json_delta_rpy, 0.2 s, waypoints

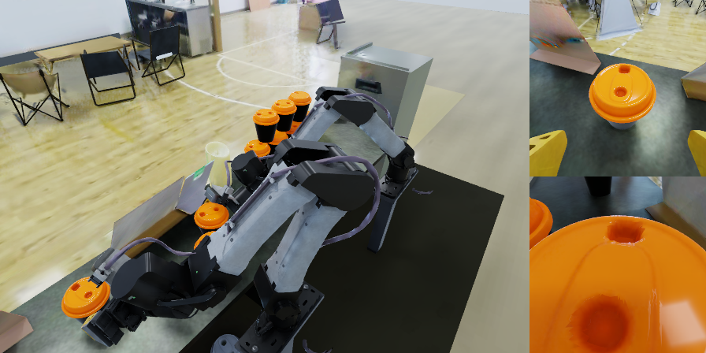R 287 236 37, 20 87 -45, 97 -22 0, 93. L 238 528 120, 84 30 -45, 34 -94 1, 93. Camera -196 606 663, 51 -61 -61, -77 -64 0

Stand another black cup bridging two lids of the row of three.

{"right": {"position": {"x": -0.3, "y": -2.2, "z": -3.7}, "rotation": {"roll": -0.5, "pitch": 0.2, "yaw": 0.4}, "grip": 1.00}, "left": {"position": {"x": 0.2, "y": -0.2, "z": -0.1}, "rotation": {"roll": -0.1, "pitch": 0.0, "yaw": 0.0}, "grip": 1.00}}
